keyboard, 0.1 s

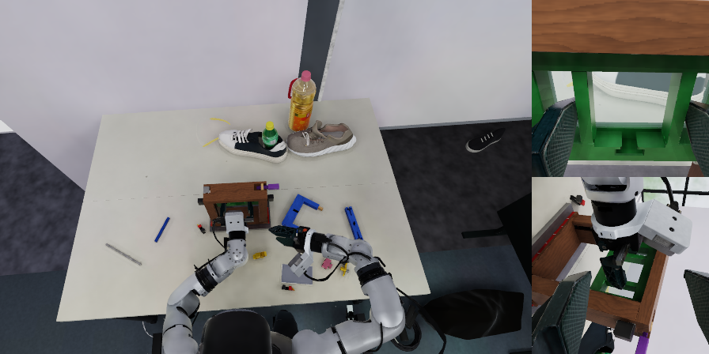R 33 810 256, -89 36 29, -34 -93 9, 59. L -84 870 385, -6 -2 100, 100 -1 6, 65. Camera 1035, 0 88 47, 100 -1 0

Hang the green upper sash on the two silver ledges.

L> x41
